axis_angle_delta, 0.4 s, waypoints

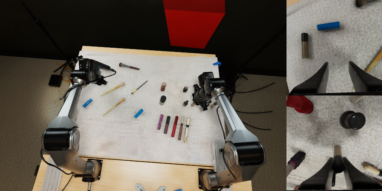R 380 -229 62, 0 1 -100, -95 -32 0, 17. L 469 327 78, 42 0 -91, -29 -95 -13, 36. Camera 80 47 904, 35 2 -94, 8 -100 1

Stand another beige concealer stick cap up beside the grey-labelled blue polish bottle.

right position: 0.0 0.0 0.0; gripper: 0.0
left position: 6.0 9.2 -1.8; rotation: -0.09 0.96 0.27 15.8; gripper: 3.7
